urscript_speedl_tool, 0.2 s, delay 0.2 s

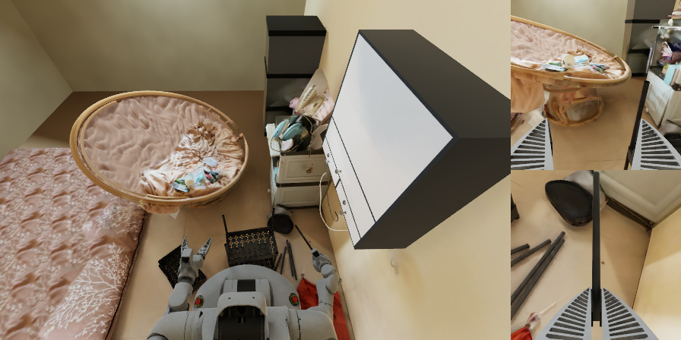R 402 1447 503, 5 81 59, 83 -36 43, 11. L -288 1101 461, -1 39 92, 100 0 2, 119. Camera 1652, 1 76 65, 100 -1 0

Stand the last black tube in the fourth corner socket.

speedl(in_tool([0.162, 0.111, -0.160, -0.37, 0.33, -1.04]), a=5) # right
rq_move(255) # right
speedl(in_tool([0.000, 0.000, 0.000, 0.00, 0.00, 0.00]), a=5) # left
rq_move(2) # left
